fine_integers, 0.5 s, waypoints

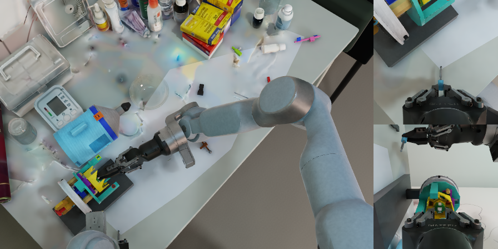R 493 34 120, 12 99 -1, 2 0 100, 22. L 331 98 42, 11 -13 -99, -52 -85 6, 11. Camera 126 24 1280, 28 -21 -94, -59 -81 0
49256,3450,11982,1575,21750,21640,2164,33093,9807,4151,29251,-8090,2088,1099

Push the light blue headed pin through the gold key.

49261,3445,11987,1588,21741,21644,1366,34752,12396,8270,25300,-3385,2549,0
